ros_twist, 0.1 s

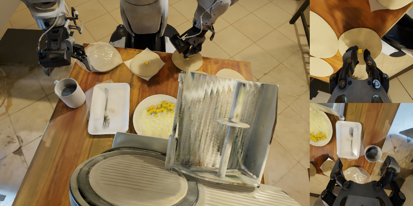R 461 -196 178, 46 7 -88, 14 -99 0, 119. L 248 216 33, 11 -22 -97, -86 -50 1, 15. Camera 813 73 664, -45 0 -89, 0 100 0

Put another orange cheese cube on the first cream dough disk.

right_twist: {linear: {x: 0.000, y: 0.000, z: 0.000}, angular: {x: 0.00, y: 0.00, z: 0.00}}
right_gripper: {position: 0.120}
left_twist: {linear: {x: 0.245, y: -0.076, z: 0.079}, angular: {x: 0.06, y: 0.09, z: 0.65}}
left_gripper: {position: 0.016}
